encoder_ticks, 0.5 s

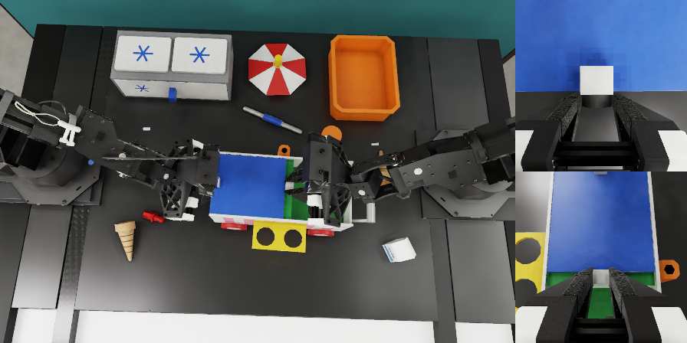R joints 17 -6 36 -40 23 52, -74 -50 145, 4 71 -71, 100 -5 1, 16. L joints -13 -5 47 16 19 -24, -67 113 63, -3 -50 -87, -100 6 0, 30. Camera -219 13 791, 26 0 -97, 3 -100 1
2244,1975,2463,1598,2311,2634,16,1895,1996,2582,2228,2265,1772,30

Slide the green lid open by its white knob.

2237,1987,2454,1606,2306,2630,34,1896,2000,2585,2229,2262,1772,50
